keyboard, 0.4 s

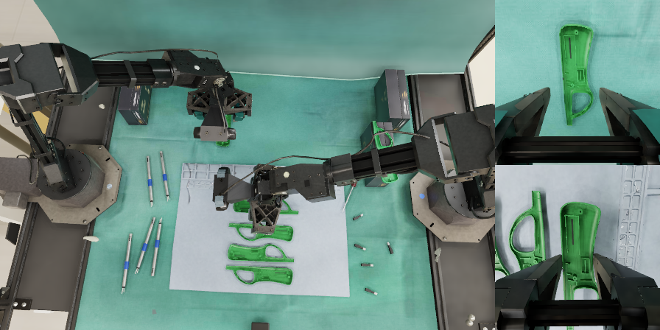R 18 848 197, -20 98 1, 4 0 100, 30. L -66 829 422, 1 100 1, -100 1 4, 49. Camera 890, 0 94 33, 100 0 0

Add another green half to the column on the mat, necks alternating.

R> a2 f5 s1 x11 L> d1 f9 w1 x1
